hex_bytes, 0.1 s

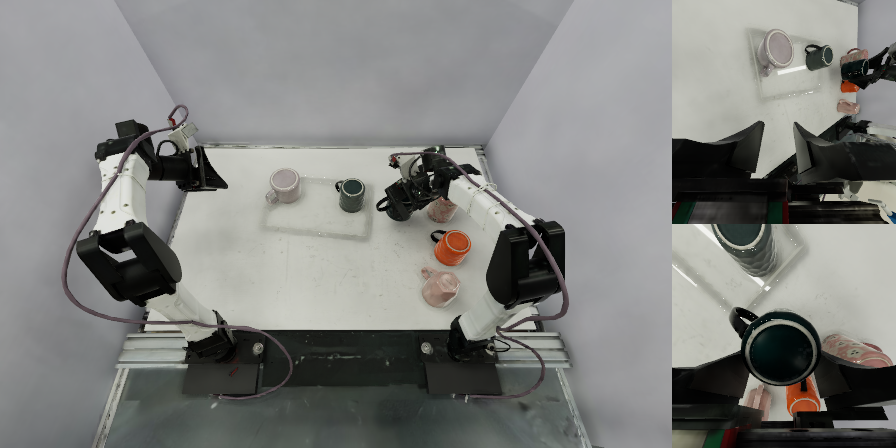R 209 726 499, -35 83 42, 77 0 64, 84. L -321 616 492, 58 65 50, 81 -53 -24, 46. Camera 858, 0 86 51, 100 0 0

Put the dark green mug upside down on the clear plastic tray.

8967637EF8058027F63DB800800800800800800726
